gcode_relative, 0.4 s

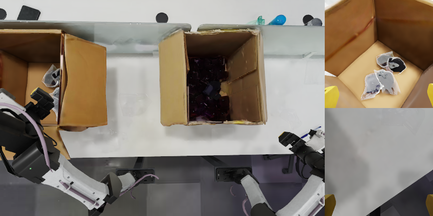R 197 -449 218, 33 -23 -91, -57 -82 0, 93. L 356 582 403, 61 55 -57, 67 -74 0, 93. Camera 294 172 984, 8 -5 -100, -1 -100 5

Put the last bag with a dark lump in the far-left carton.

T1 G91 G1 X0.0 Y0.0 Z0.0 A0.0 B0.0 C0.0 S93.7
T2 G91 G1 X0.8 Y0.0 Z-3.1 A-0.4 B0.4 C0.0 S94.0
